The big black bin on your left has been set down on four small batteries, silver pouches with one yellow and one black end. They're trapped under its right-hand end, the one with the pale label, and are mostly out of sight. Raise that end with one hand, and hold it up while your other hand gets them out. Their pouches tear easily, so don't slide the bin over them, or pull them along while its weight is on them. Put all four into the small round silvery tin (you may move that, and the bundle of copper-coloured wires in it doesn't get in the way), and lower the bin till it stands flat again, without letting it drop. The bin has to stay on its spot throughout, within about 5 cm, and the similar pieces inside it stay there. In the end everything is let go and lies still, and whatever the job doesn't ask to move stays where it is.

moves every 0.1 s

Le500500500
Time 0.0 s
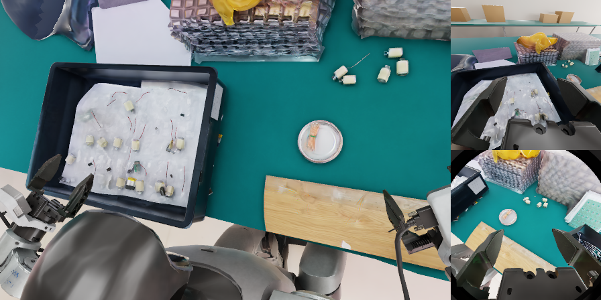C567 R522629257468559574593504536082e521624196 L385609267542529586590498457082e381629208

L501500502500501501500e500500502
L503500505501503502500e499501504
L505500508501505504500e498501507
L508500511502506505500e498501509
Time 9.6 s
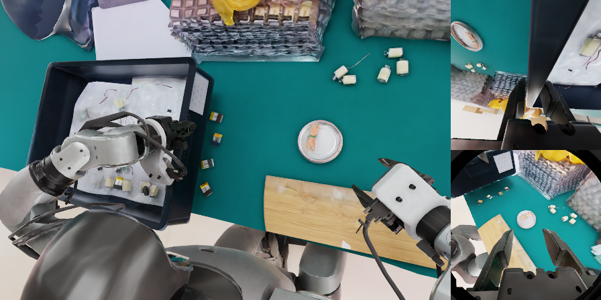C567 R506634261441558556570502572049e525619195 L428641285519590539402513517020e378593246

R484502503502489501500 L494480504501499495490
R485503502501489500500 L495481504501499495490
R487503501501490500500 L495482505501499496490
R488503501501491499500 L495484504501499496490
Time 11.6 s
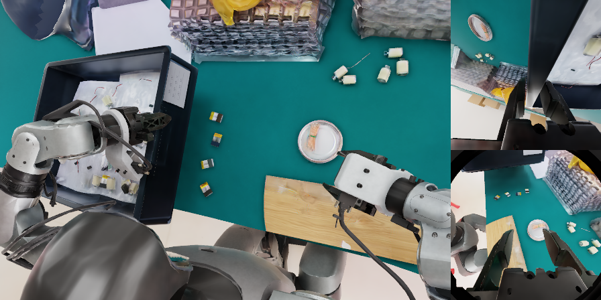C567 R494638263426557536544500590049e529616202 L422628286528588537404523516020e376589241

R495499501501496500500 L499490503502499497490
R496499501501496500500 L499490503502499497490
R497499501501497500500 L499490504502499497490
R498499500 L499491504502498497490
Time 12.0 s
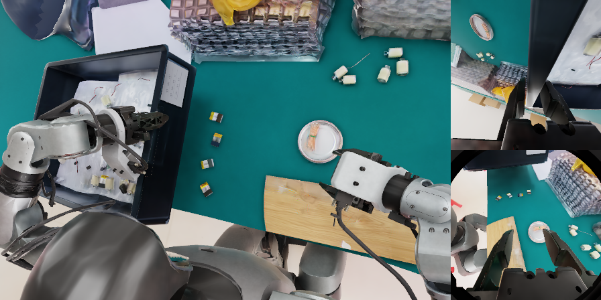C567 R492638264425556534541500591049e529616203 L422627286529588537404524516020e376589240

R498499500 L500492504502498498490
R499498500 L500493503502498498490
R499498500 L500493503502499498490
R499498500 L501494504502499498490
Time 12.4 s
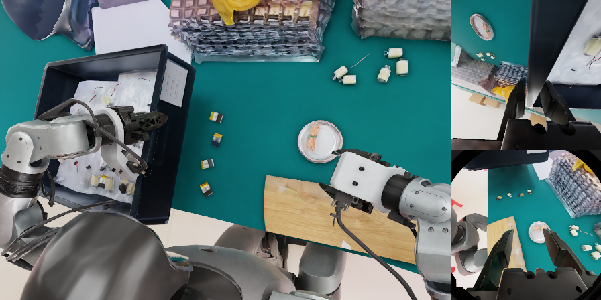C567 R492638264425556534541500591049e529616203 L422627286529588537404524516020e376589240

R499498501 L501494504502499498490
R500498501 L501494503
L501495503
L501496502
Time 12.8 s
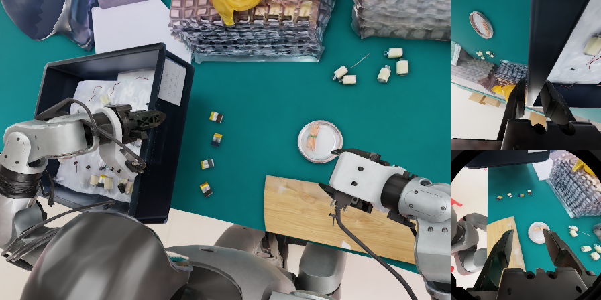C567 R492638264425557533540499592049e529616204 L421626286529588539404525516020e376589240

L502498501
L502499500
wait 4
R500502502e499502501
R500507506499503502500e497508502
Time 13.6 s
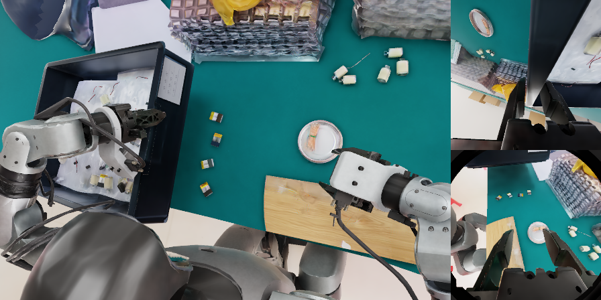C567 R492638264425556534540499592049e529617204 L421625287529587539404525516020e376589240

R498515512499506504500e493516505
R494524517497510506500e488525507
R488533522496510506500e483531512
R478540523494509506500e478535517
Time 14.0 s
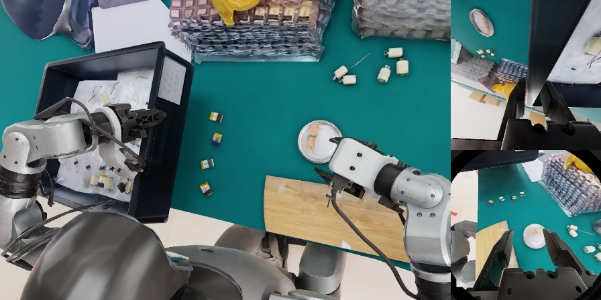C567 R490645271424551541549503587049e525625208 L422625287530587539405526516020e376589240

R466544523493506506500e473535522
R451545520493502504500e468534526
R438542517494497502500e464530530
R427536512496492499500e460525532
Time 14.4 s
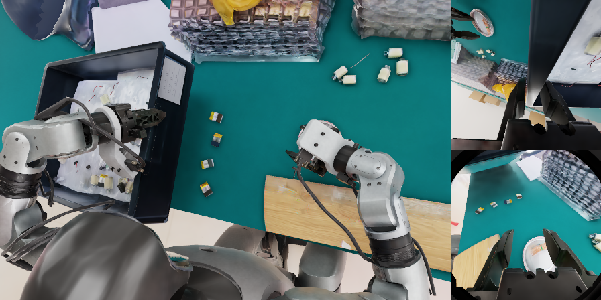C567 R473658280422548541551511585049e514636217 L422625287530587539405526516020e376589240

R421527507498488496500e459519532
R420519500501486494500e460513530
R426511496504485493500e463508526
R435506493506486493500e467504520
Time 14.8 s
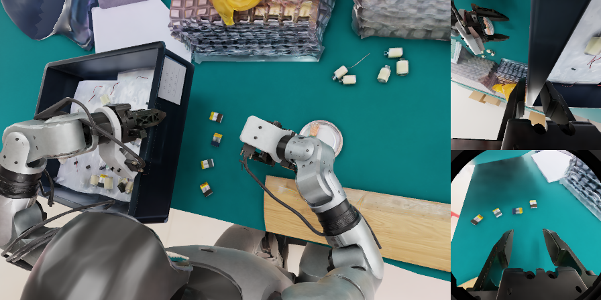C567 R448664283420552530539507592049e501641228 L422625287530587539405526516020e376589240

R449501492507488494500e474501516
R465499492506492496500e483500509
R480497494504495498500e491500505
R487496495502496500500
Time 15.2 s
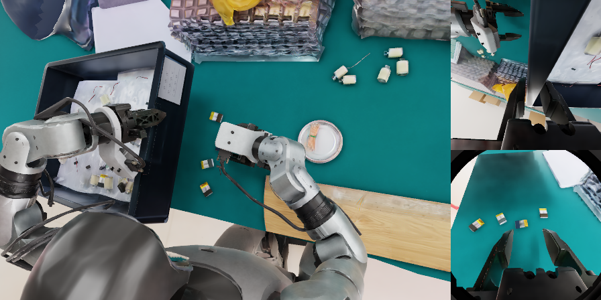C567 R439665282421555528533500594049e496641231 L422625287530587539405526516020e376589240

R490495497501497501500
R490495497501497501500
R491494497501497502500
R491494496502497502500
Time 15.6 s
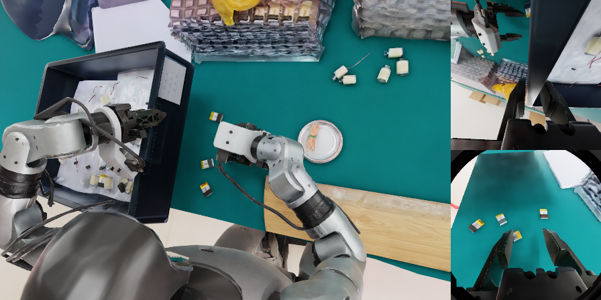C567 R439665282421555527533500595049e495641231 L422625287530587539405526516020e376589240

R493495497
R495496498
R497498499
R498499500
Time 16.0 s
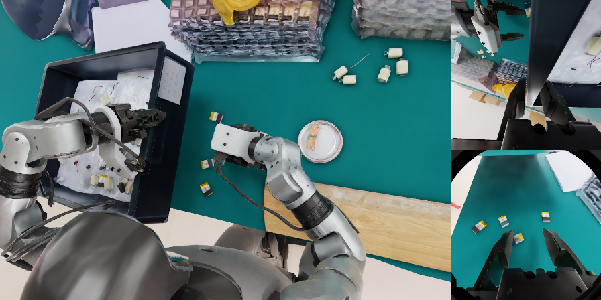C567 R437664281420554526531500595049e495641231 L422625287530587539405526516020e376589240

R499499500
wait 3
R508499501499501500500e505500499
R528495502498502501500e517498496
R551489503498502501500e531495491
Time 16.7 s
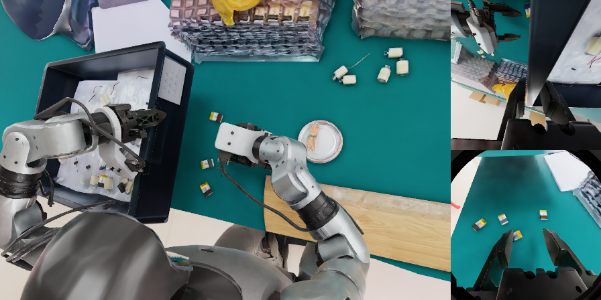C567 R440663282420554527531499595049e497641231 L422625287530587539405526516020e376589240

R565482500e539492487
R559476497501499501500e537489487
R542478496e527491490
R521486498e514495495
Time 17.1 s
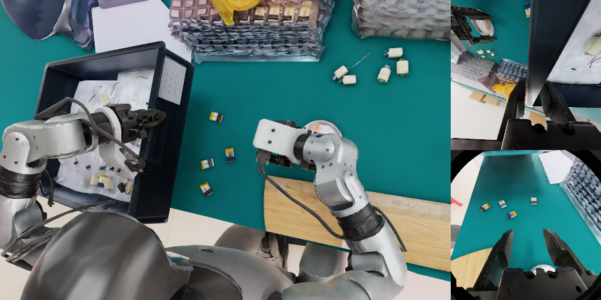C567 R460657280420554526531500595049e509638227 L422625287530587539405526516020e376589240

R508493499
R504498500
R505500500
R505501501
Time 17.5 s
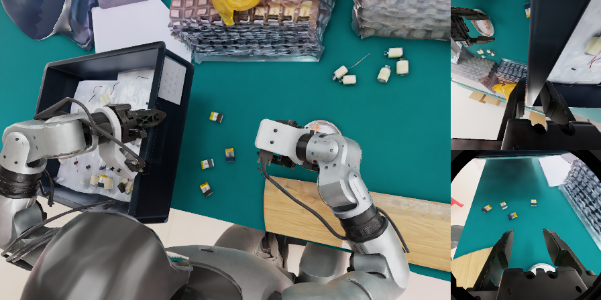C567 R460656280419553526531500595049e510638226 L422625287530587539405526516020e376589240

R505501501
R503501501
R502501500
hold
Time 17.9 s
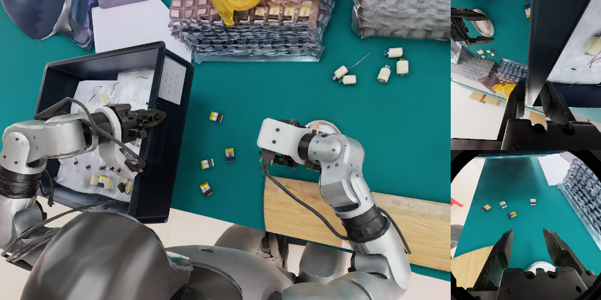C567 R461656280420554526531500595049e510638227 L422625287530587539405526516020e376589240

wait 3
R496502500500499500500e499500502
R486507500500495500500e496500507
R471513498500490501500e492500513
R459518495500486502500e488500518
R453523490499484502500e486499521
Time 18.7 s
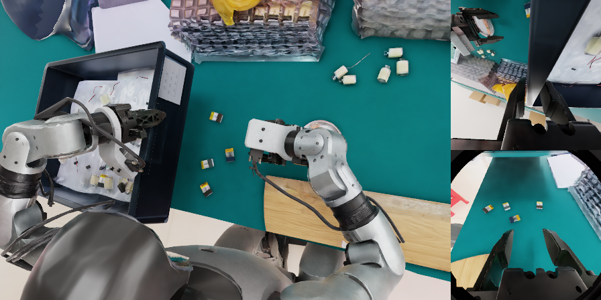C567 R452660280417553517520500598049e508637231 L422625287530587539405526516020e376589240

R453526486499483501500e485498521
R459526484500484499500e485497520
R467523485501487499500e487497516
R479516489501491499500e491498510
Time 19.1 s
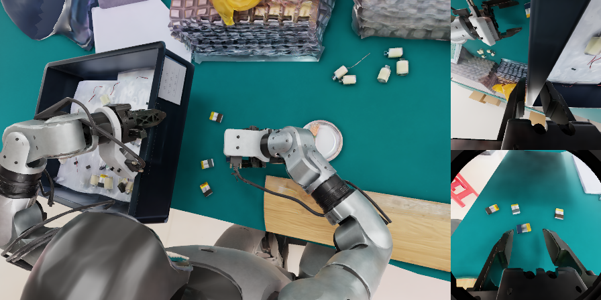C567 R440669277416554503504500600049e504636237 L422625287530587539405526516020e376589240

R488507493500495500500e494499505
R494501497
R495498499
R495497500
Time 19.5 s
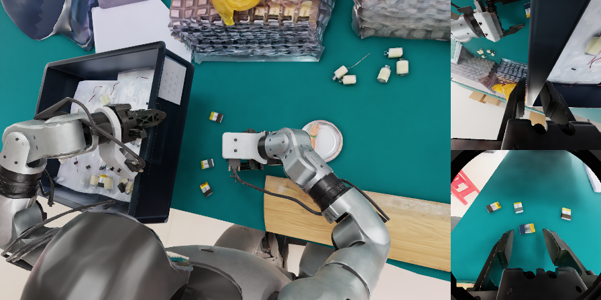C567 R439671276417555501502501600049e503636238 L422625287530587539405526516020e376589240

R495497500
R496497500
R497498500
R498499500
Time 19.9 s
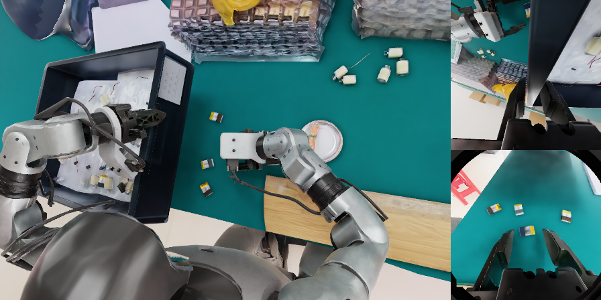C567 R438670276416554501501500600049e502636239 L422625287530587539405526516020e376589240

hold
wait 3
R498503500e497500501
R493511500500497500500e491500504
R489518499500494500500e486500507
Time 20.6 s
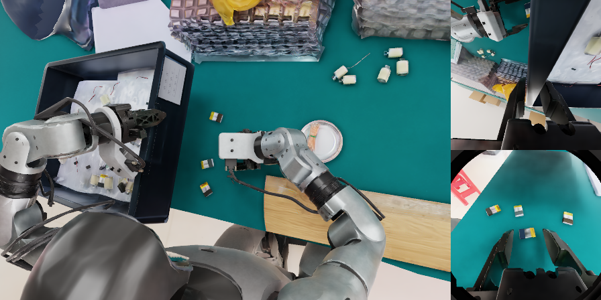C567 R437671276416554500500500600049e501636239 L422625287530587539405526516020e376589240

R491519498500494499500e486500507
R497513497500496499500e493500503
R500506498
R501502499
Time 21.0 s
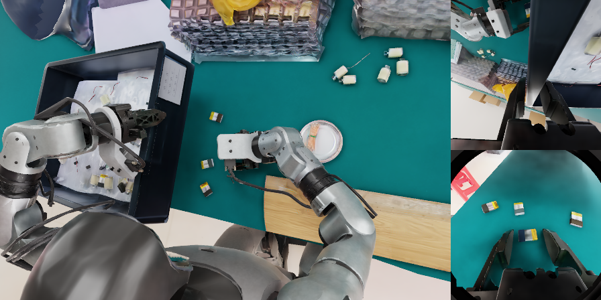C567 R434675276416554496496500600049e498636241 L422625287530587539405526516020e376589240

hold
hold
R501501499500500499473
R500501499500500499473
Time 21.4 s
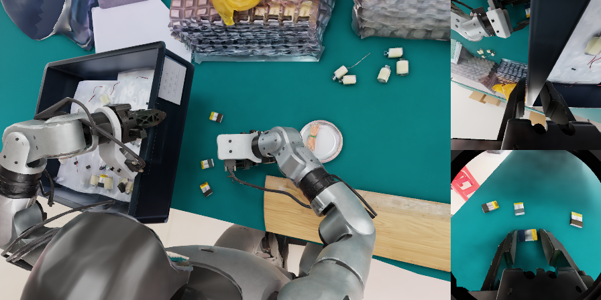C567 R434675276416554496495499600034e498636241 L422625287530587539405526516020e376589240

R500501500500500499485
R501501500500500499492
R501501500500500499492
R501501500500500500492
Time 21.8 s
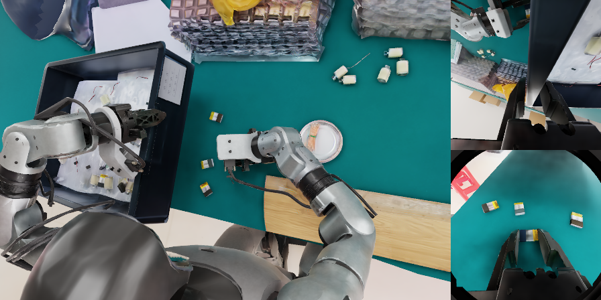C567 R434675276416554496495499600030e498636241 L422625287530587539405526516020e376589240

R505499499
R511497498
R514493498
R514490499
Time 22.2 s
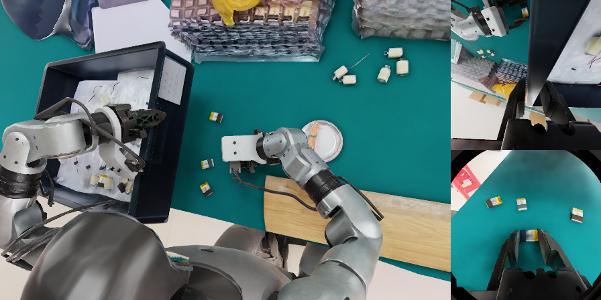C567 R437675275417555496494499600030e500636240 L422625287530587539405526516020e376589240

R513486500
R512486499
R513486500
R509488500
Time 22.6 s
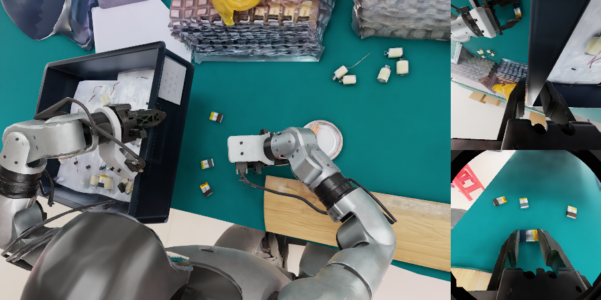C567 R442671274417555495494499600030e505635238 L422625287530587539405526516020e376589240

R509487501
R509486500
R511485500
R511484500
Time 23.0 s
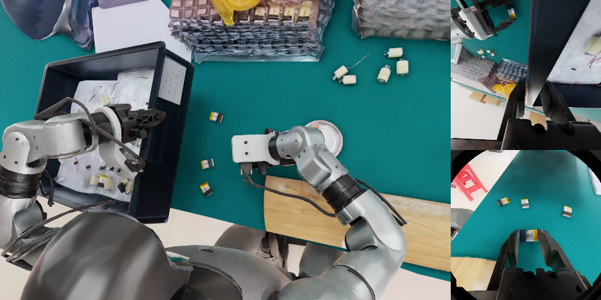C567 R445667273417555495494499600030e508634237 L422625287530587539405526516020e376589240

R511484500
R511483500
R508488501
R504492502
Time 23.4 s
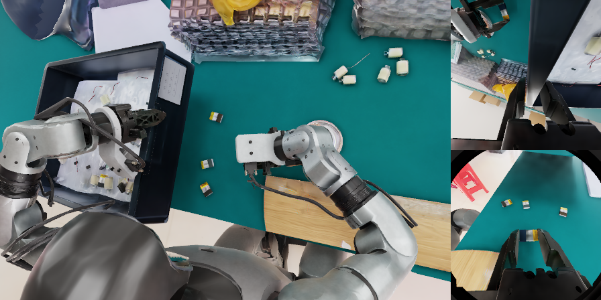C567 R448663273416554495494499600030e511633236 L422625287530587539405526516020e376589240

R502496502
R502497502
R502497502
R502498502
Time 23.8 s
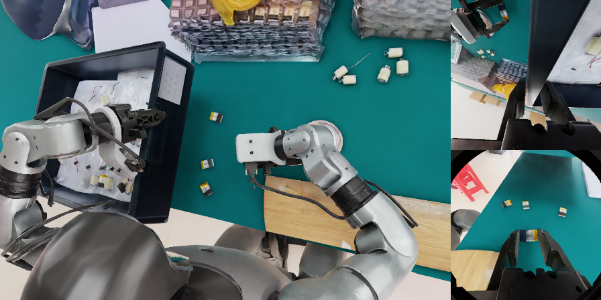C567 R448663273416554496494499600030e511633236 L422625287530587539405526516020e376589240

R501498501
hold
hold
hold
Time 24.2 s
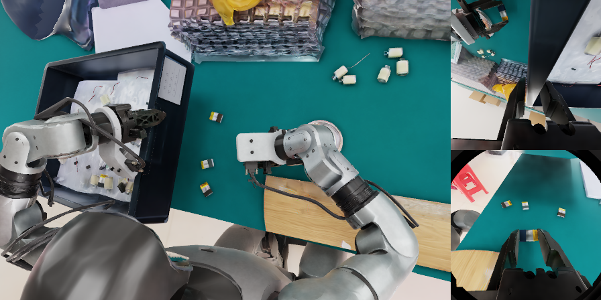C567 R449662273416554496495499600030e512633236 L422625287530587539405526516020e376589240

hold
R508503505499504500490e503500496
R528508516499514501490e509501486
R555515528499526502490e516500474
R577517532501533501490e520498467
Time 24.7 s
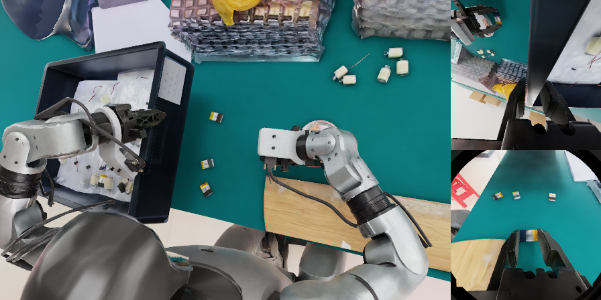C567 R457666276416554506509502600030e514633231 L422625287530587539405526516020e376589240

R582514528503532499490e518495469
R564507520504523498490e513495478
R533501512503512499490e506497490
R512499506502505500490
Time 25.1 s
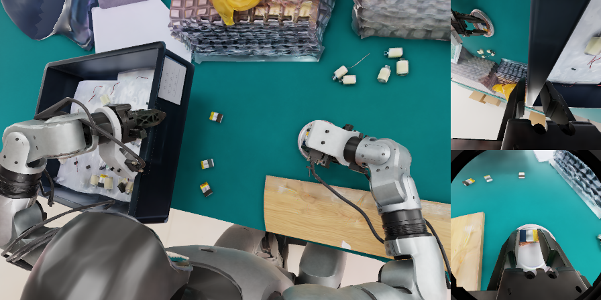C567 R480670282422554532538500593030e519632223 L422625287530587539405526516020e376589240

R504500502
R502500501
hold
hold
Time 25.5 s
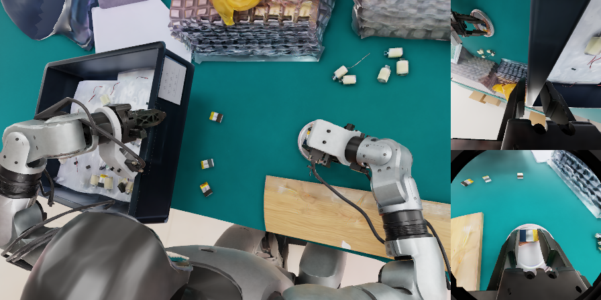C567 R481670282422554533539500592030e519632222 L422625287530587539405526516020e376589240

R501497500500500500514
R500493500500500500511
R498488500500500500508
R497485500
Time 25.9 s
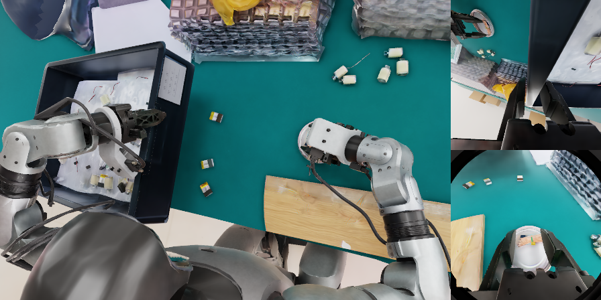C567 R480667283422554533539499592040e520631222 L422625287530587539405526516020e376589240

R497483500
R498484500
R498490500
R499496500
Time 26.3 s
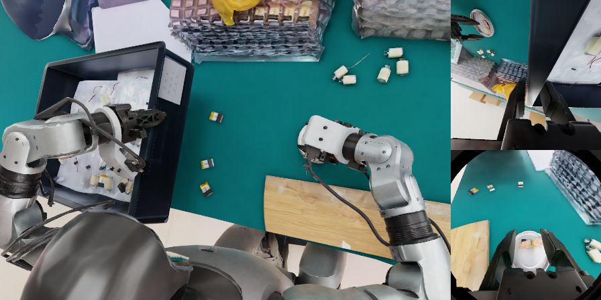C567 R480663283422554533539499592040e521630222 L422625287530587539405526516020e376589240

hold
hold
hold
R494502501499499501500e497502503
R476508500498496503500e489509509
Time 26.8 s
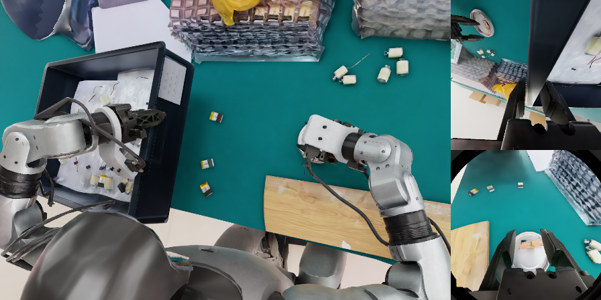C567 R478662283422553532538500592040e520631223 L422625287530587539405526516020e376589240

R449517498497491506500e476516518
R423523491497485507500e464521525
R406522482498478505500e455519529
R399518470500473502500e450514530
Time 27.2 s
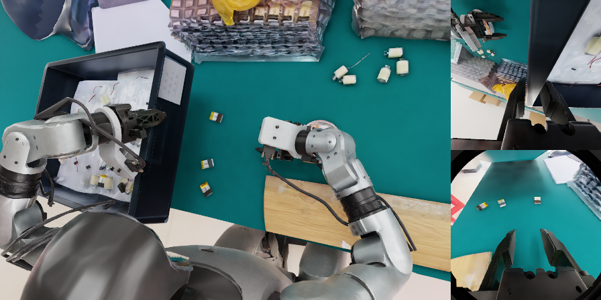C567 R451667282413546517521505598040e508636232 L422625287530587539405526516020e376589240

R405513463503472499500e451508527
R422510461505474498500e458503520
R449507469504481497500e471500513
R475505481503489498500e486499506
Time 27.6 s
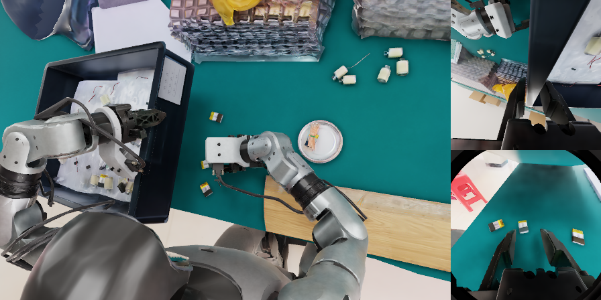C567 R427670273411546496496501600040e495638239 L422625287530587539405526516020e376589240

R490503490501495499500
R495501494501497500500
R495499496
R495498496
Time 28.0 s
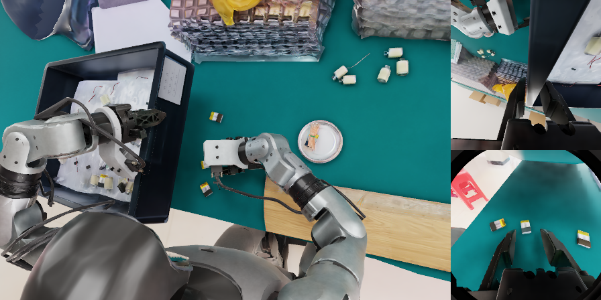C567 R426671272412547495494501600040e495638239 L422625287530587539405526516020e376589240

R495498496
R496499497
R497499498
R498499499
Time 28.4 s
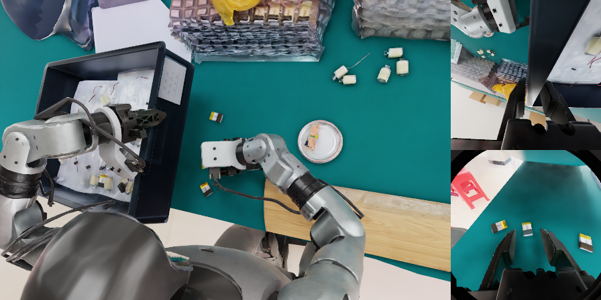C567 R425670271412547493492500600040e494638239 L422625287530587539405526516020e376589240

hold
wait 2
R497503500e497500501
R490511500e490500502
R485518498e483500503
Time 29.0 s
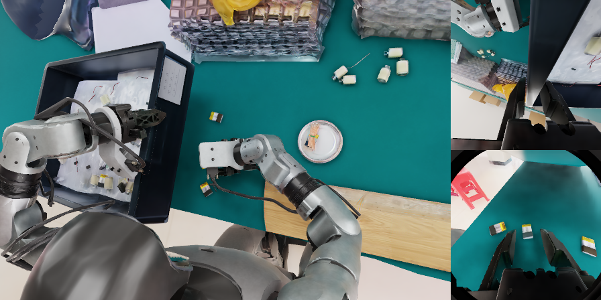C567 R423672271412546493492500600040e493638240 L422625287530587539405526516020e376589240

R487518497e484500502
R495512498e492500501
R499506499
R500502500
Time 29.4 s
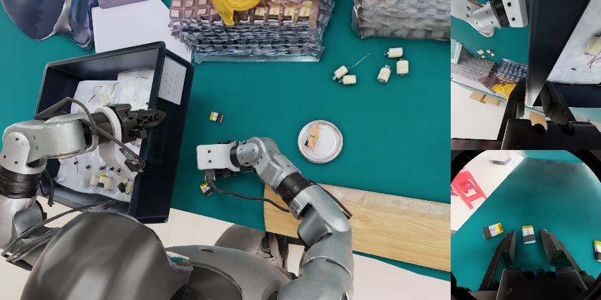C567 R420675271412546493492499600040e489638240 L422625287530587539405526516020e376589240

hold
R501502499
R501502499
R501502499
R501502500
R501502500
hold
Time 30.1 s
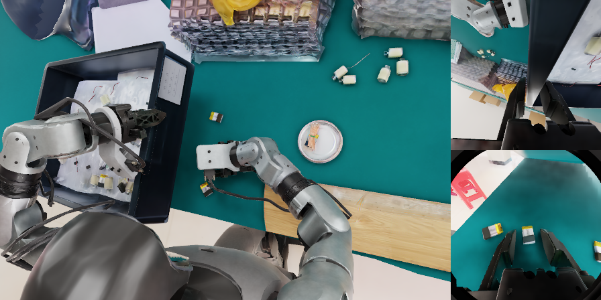C567 R420675271412546493492499600040e489638240 L422625287530587539405526516020e376589240

hold
hold
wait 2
R501501500499500499472
R501501499500500499472
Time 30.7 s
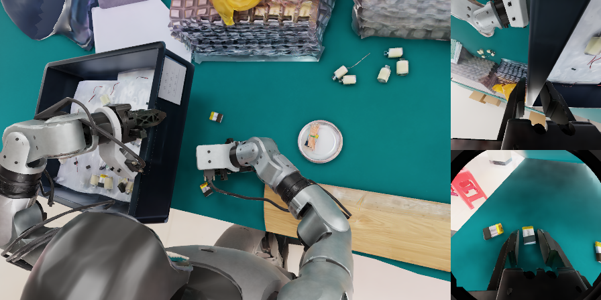C567 R420675271412546493492500600024e489638240 L422625287530587539405526516020e376589240

R501501501500500499483
R501501500500500500494
R501501500500500500494
R501501500500500500494
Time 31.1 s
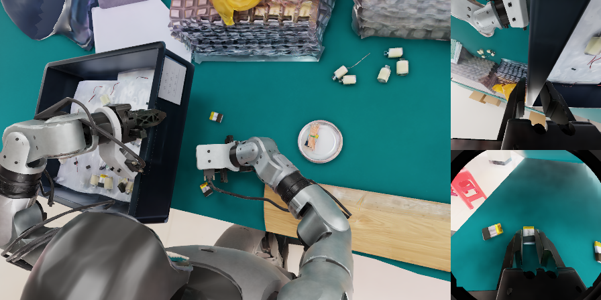C567 R420675271412546493492499600018e489638240 L422625287530587539405526516020e376589240

R507499499500500500504
R512497498
R513495498
R512490499
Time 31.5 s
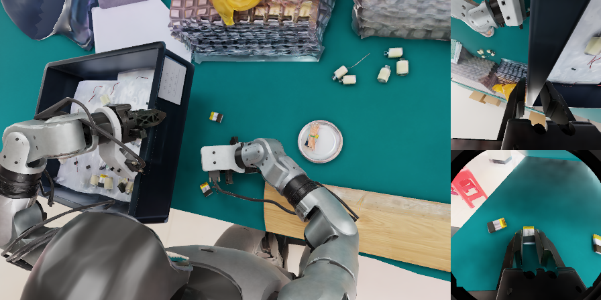C567 R423675270412547493492500600018e492638239 L422625287530587539405526516020e376589240

R511487500
R510483500
R507479500501500503500
R506477500501499504500
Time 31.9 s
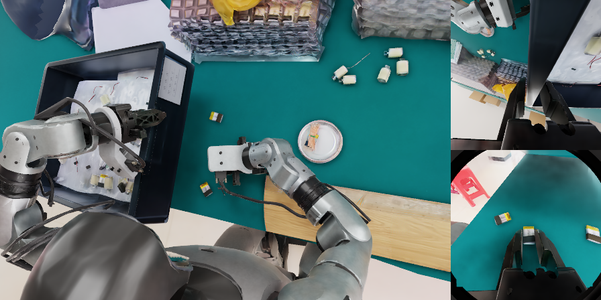C567 R429673269413549493492501600018e497638238 L422625287530587539405526516020e376589240

R507478500501499504500
R506479500501499504500
R506478500501500503500
R506478500501500503500
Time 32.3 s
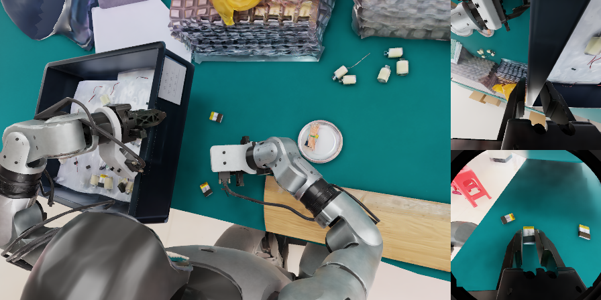C567 R432668268413549492492501600018e501638237 L422625287530587539405526516020e376589240

R507478501502500503500
R507478501502500503500
R507477501502500503500
R507477500501500504500
